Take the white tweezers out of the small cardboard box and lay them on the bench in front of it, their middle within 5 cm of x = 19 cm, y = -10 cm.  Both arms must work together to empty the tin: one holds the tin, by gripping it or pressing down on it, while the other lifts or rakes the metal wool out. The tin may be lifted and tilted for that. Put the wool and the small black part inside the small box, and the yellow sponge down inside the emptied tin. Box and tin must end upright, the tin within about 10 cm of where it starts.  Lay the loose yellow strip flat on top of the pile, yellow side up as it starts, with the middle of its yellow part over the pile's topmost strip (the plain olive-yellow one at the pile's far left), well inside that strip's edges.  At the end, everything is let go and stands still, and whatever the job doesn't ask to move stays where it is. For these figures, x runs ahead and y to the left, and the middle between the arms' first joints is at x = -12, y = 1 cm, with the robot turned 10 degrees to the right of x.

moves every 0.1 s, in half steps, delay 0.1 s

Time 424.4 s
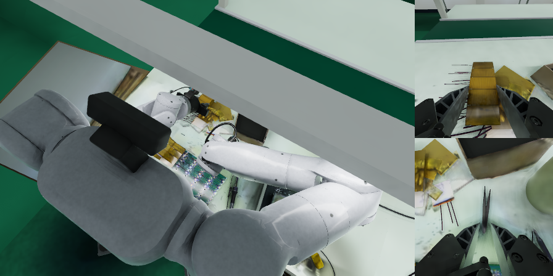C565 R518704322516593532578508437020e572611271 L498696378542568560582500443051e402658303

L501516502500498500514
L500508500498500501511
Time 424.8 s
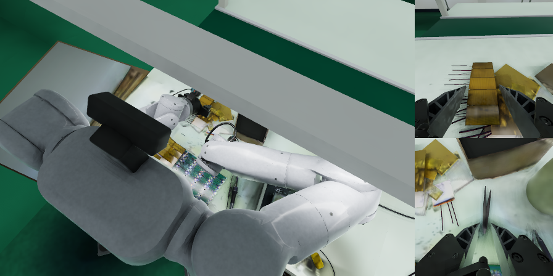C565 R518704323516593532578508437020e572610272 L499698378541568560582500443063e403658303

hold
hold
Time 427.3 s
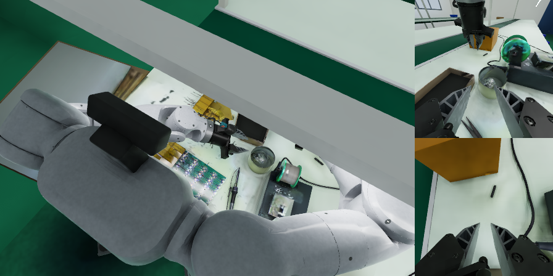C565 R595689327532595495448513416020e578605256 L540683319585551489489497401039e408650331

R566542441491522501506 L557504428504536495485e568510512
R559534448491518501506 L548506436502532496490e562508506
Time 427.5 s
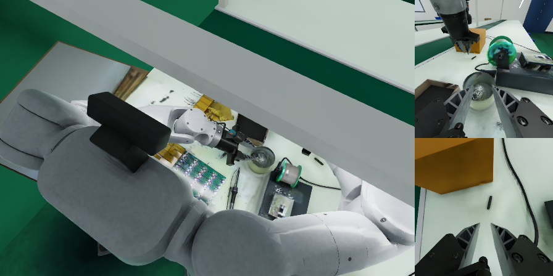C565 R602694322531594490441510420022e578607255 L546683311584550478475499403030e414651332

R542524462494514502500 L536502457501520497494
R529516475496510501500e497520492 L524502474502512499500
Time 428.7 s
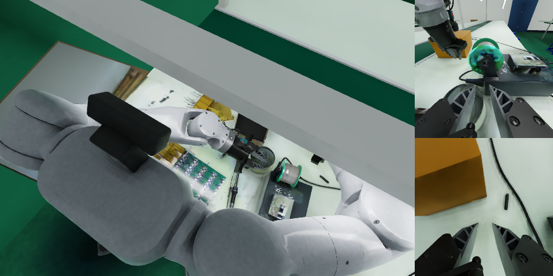C565 R608697315529594483436506424025e578610252 L552685305582548469465500406025e421651333

R507502439491500508500 L501528497
R508508430488500508500 L501532497
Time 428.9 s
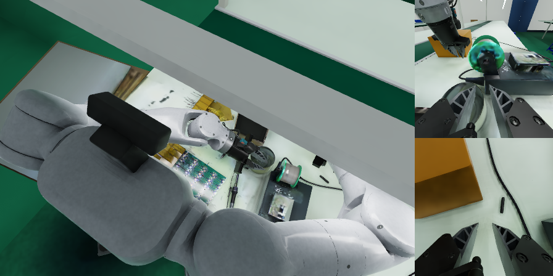C565 R608697309526595481436502423025e579609249 L552687305582548470465500406025e422651333

R507514432490500507500 L499532498
R503524450493500504500 L499524498
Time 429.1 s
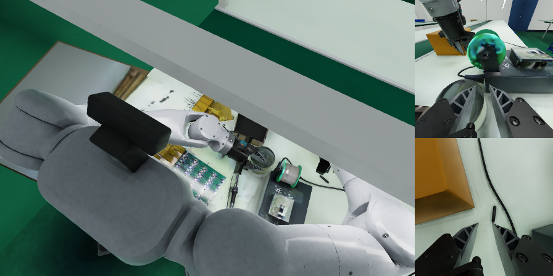C565 R609698303524595478437498423025e579609246 L552690305582548470465500406025e422652332

R504532466495500503500 L498516497
R499532484 L501506497500500500475
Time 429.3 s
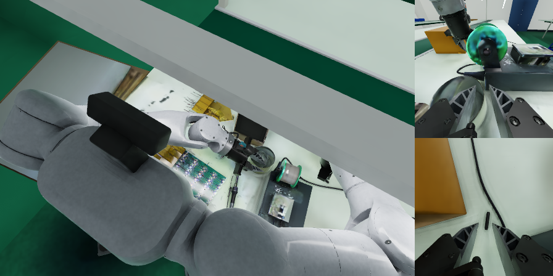C565 R609701300523595477437496423025e579609245 L552691305582549470465500406025e422652332

R500528493 L499502498500500500475
R498520501 L499500498500500500488
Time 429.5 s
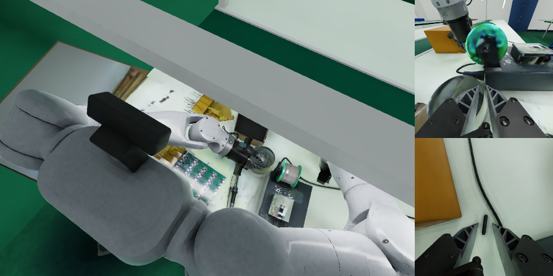C565 R610704299523594476437495423025e579610245 L552692305582548469465500406007e422652332

R498514501 L497502499500500500493
R497510499500500500475 L499502498500500500493
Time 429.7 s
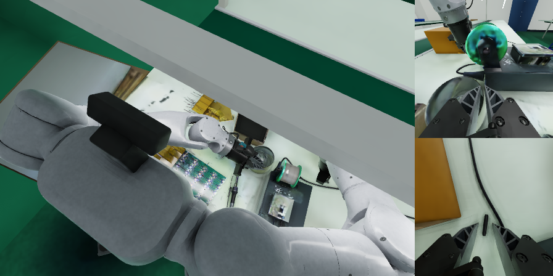C565 R610704299523594476436496423025e579610245 L552692305582548469465500406007e422652332

R496510498498500501475e496512498 L499502498500500500493
R491510494497500502487
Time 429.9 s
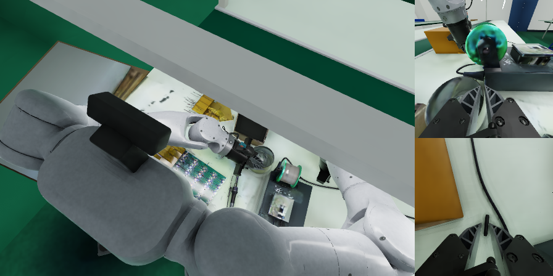C565 R610704300523594477437497423007e578611245 L552692305582548469465500406007e422652332

R491510494499500503494
R491510494499500503494
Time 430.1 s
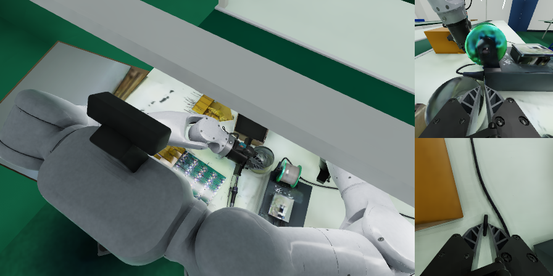C565 R610704300523594477436497423007e578612245 L552692305582548469465500406007e422652332

R491510494498500501494
R491510494
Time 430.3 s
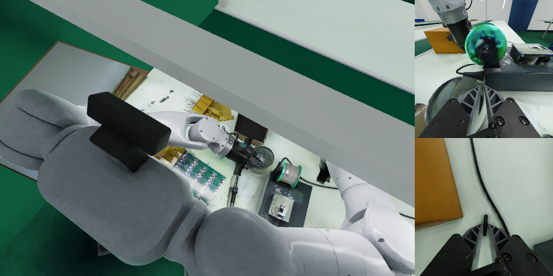C565 R610704300523594477436497423007e578612245 L552692305582548469465500406007e422652332

R491510494
R491510494
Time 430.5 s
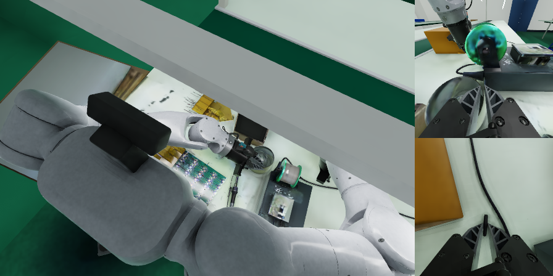C565 R610704300524594477436497423007e578612245 L552692305582548469465500406007e422652332

R491508494
R491508494
R491510494
R491510494
R491510494
R492500498499498503494 L498498501
R491492501501496502494 L497496502
R491470511507490503494 L487494506
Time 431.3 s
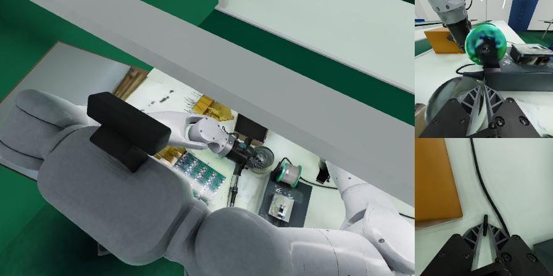C565 R609704300523595477437497422007e578611244 L552692305582548469465500406007e421652332

R496450522510486501494 L481490511
R489438544514472503494 L472492516
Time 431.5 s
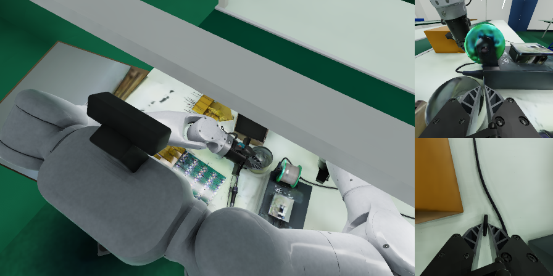C565 R608700301523595481441498419007e579609242 L549692305582549469465499406007e419652332

R476436562514460507494 L470492520
R459442583514446510494 L473496518
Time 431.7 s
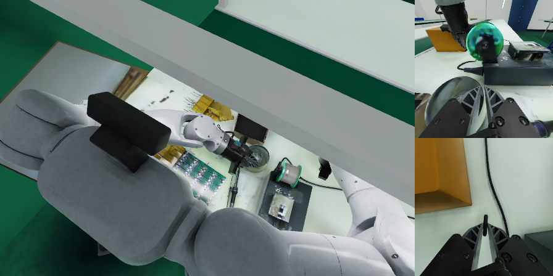C565 R606694307523597489454501411007e580607241 L546692307581549469465499406007e416651333

R448448598513436513494 L480498516
R435458607512432514494 L490500509
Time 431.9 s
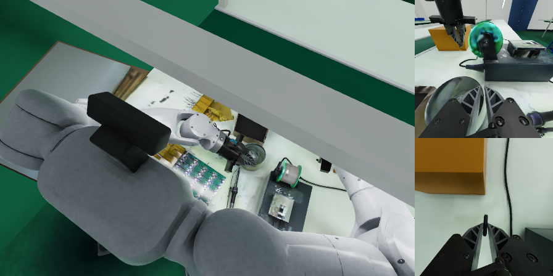C565 R601689316520598498476503403007e580606242 L544692308582549469465500406007e414650333

R428462609513432513494 L494502506
R413472597510444508494 L498502504
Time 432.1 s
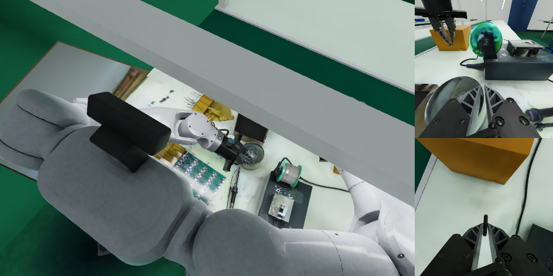C565 R594685327514599506500506400007e580605246 L543692309582548469465500406007e413650334

R404480584508456504494 L501502504
R381494571506466501494 L501502504
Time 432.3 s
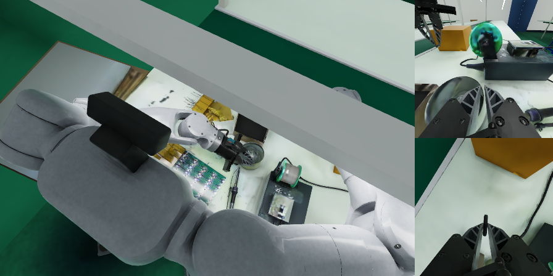C565 R585683335511599511515509402007e579606250 L543692309582548469465500406007e413650334

R372504560503476498494 L501502504
R371516548501482497494 L501502504
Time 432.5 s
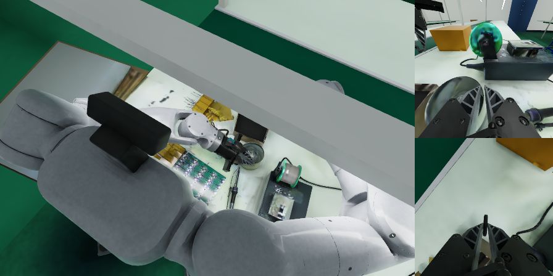C565 R573683341512598513523510403007e578607256 L543692309582548469465500406007e413650334

R382524543501484497494 L501502504
R411536529502488499494 L499500503
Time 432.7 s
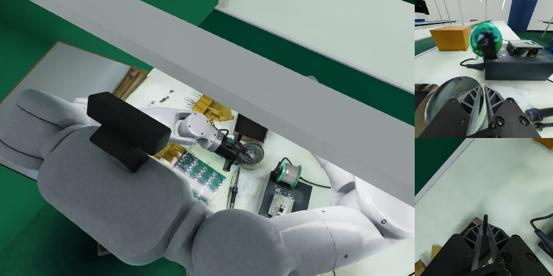C565 R562685345512598514528510404007e576609261 L543692309582548469465500406007e413650334

R434544520500490500494 L499500503
R467548508e488508525 L499502503
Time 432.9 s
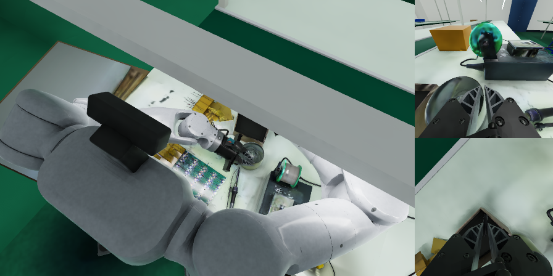C565 R556689347512598515531510405007e574611265 L543692309582548469465500406007e413650334

R486544505e492504517 L499502503
R501526502499500498514
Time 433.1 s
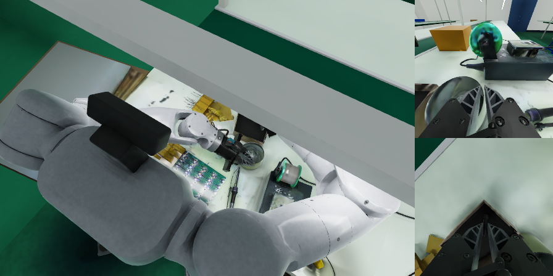C565 R554694347512598514532510406007e574612267 L543692309582548469465500406007e413650334

R499514503502500499511
R497508502502500499508
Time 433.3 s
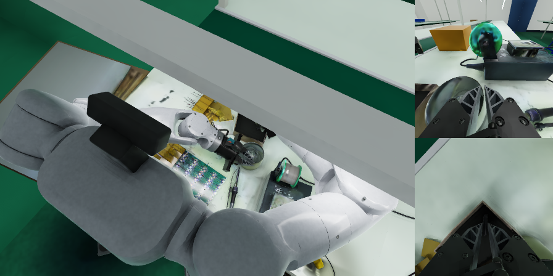C565 R554695348512598515532510406017e573612267 L543692309582548469465500406007e413650334

R497504499
hold
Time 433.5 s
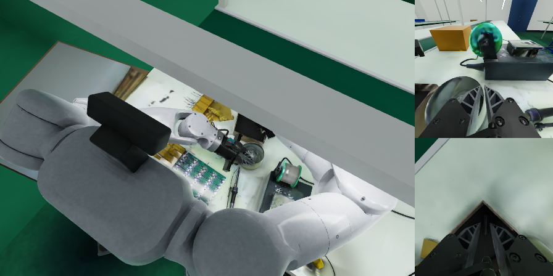C565 R554696348512598515532510406017e573612267 L543692309582548469465500406007e413650334

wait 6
R500492500
R500482500
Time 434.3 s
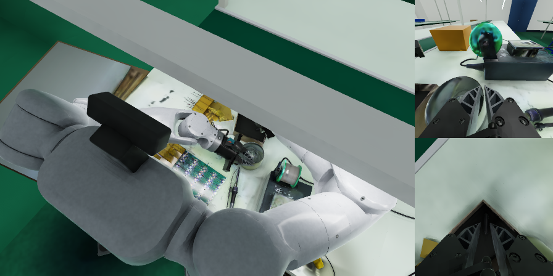C565 R553695348512598515532510406017e573612267 L543692309582548469465500406007e413650334

R499464496499500503500
R499450491
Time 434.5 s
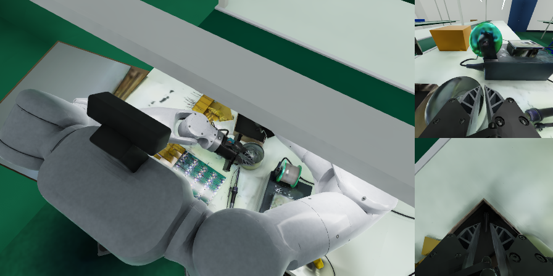C565 R553693347512598514532510406017e574611267 L543692309582548469465500406007e413650334

R490446471501500504500
R479450451498498508500
